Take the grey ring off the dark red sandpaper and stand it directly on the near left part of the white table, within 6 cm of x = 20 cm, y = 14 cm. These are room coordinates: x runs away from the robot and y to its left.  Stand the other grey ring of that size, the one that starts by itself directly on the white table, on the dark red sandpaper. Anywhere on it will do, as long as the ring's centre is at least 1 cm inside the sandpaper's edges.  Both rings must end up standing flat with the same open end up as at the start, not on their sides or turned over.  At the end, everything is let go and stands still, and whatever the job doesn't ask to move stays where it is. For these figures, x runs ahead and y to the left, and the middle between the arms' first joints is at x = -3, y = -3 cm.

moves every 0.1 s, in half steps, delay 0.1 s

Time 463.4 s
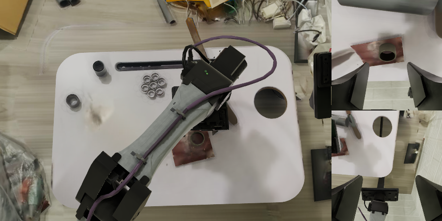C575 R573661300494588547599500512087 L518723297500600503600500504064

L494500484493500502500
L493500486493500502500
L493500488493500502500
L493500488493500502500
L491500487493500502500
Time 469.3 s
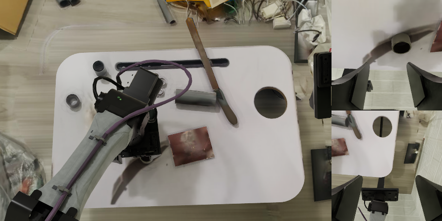C575 R573661300494588547599500512087 L481722282499600498599501511063

L519488513504496499500
L519488513505496497500
L517492513505496497500
L515492514505496497500
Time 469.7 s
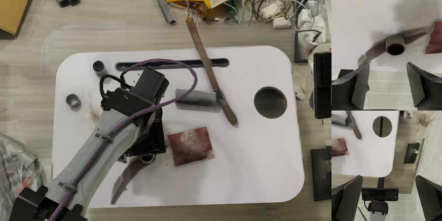C575 R573661300494588547599500512087 L484723283499600498599501512063

L511490515505498497500
L511488515505498497500
L509486515507498498500
L509486515507500498500
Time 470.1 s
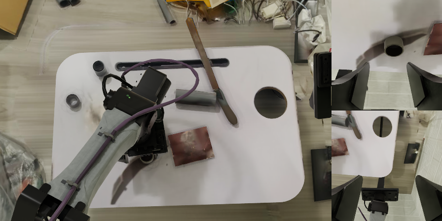C575 R573661300494588547599500512087 L485724283499600498599502514063

L507488512505500497500
L505488514505500497500
L505488514505500497500
L505486514507500498500
L505486514507500498500
L505486514507500498500
L505486514505500497500
L505486514507500498500
L505488512505500497500
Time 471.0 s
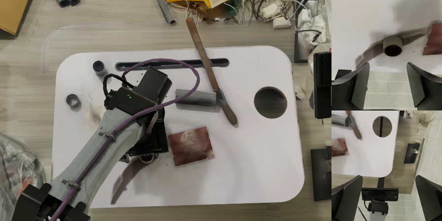C575 R573661300494588547599500512087 L485723283499600498599502514063

L504490509
L504490509
L504490509
L504490509
L502490509
L500492506
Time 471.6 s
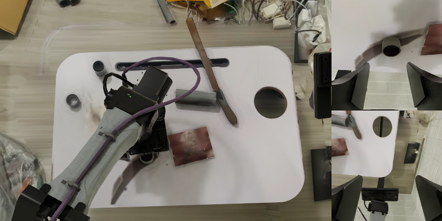C575 R573661300494588547599500512087 L486723284499600499599501514063

L500496502
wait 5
L498506500
L500516500
L500530498
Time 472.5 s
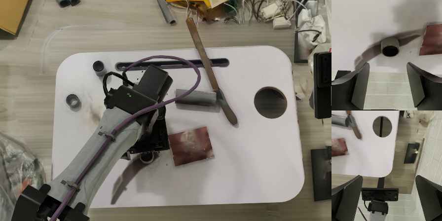C575 R573661300494588547599500512087 L486722285500600500599500514063

L497544495
L496550493
L496552493
L497548495
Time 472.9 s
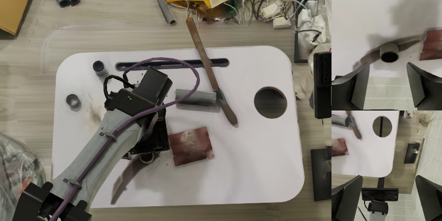C575 R573661300494588547599500512087 L486726285501600501599499514063

L496542493
L498534493498500501495
L496528493498500501495
L496524491495500503460
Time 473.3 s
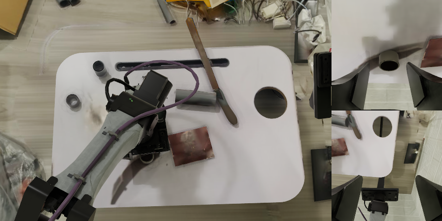C575 R573661300494588547599500512087 L486730286501600502599499514061

L494522490495500503461
L493520488495500503475
L493518488495500503488
L493518488495500503488
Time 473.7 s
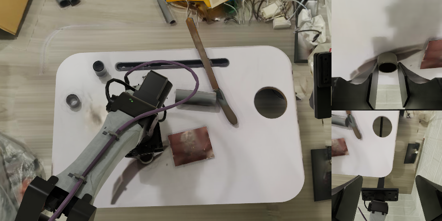C575 R573661300494588547599500512087 L487730286501600503599498514032

L493520488495500503488
L493500488495500503490
L493482488495500503490
L493484488495500503490
L493484488495500503490
L494488490
L494488490
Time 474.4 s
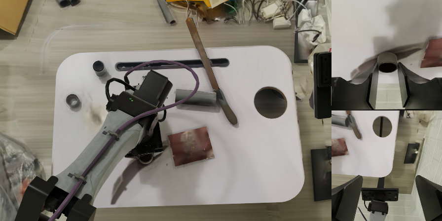C575 R573661300494588547599500512087 L486730286501600502599499514032

L494488490
L494490490
L494490490
L494490490
L494490490
L494490490
L496490493
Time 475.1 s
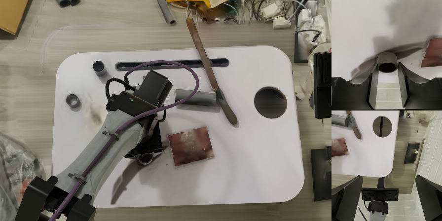C575 R573661300494588547599500512087 L486730285500600501599499514032

L497490495
L498490500
L500492502
L500492502
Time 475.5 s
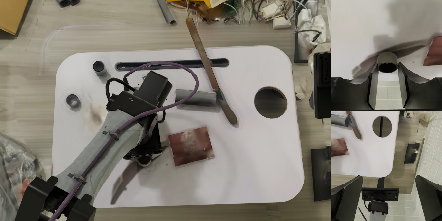C575 R573661300494588547599500512087 L486729284500600499599501514032

L500492502
L500492502
L500492502
L501492502
L501494502
L501494502
L500494500
L500494502
L500494502
L500496502
L488482497502498500490
L479470495
L453468484502494499490
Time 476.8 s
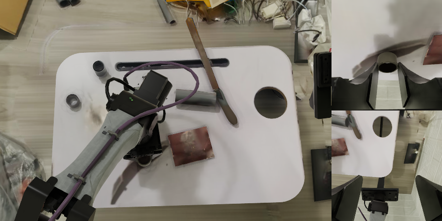C575 R573661300494588547599500512087 L485728284500600499599501514032

L427474477500492500490
L424488473498494501490
L421504463495496503490
L419512461493498502490
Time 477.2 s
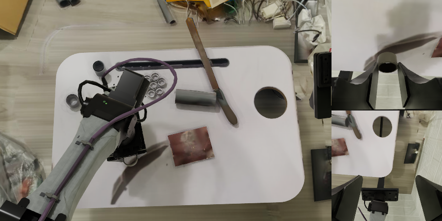C575 R573661300494588547599500512087 L477723283501600502598499520032

L426512465
L435512473498500500490
L444516476
L453520476500502500490
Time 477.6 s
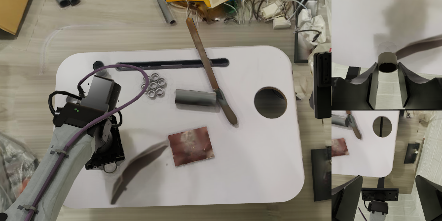C575 R573661300494588547599500512087 L465723278500600500597500524032

L462524486
L473528493
L482526499
L487528501
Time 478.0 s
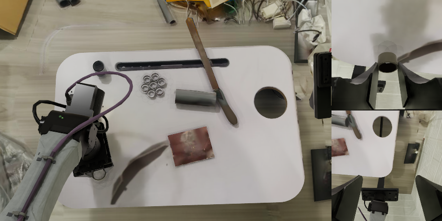C575 R573661300494588547599500512087 L460725275499600498597501525032

L493528504
L495524503
L497526503
L497528503
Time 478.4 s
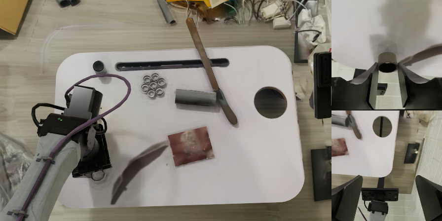C575 R573661300494588547599500512087 L459727275500600499597501524032

L496530501
L496530501
L496528501
L496526499
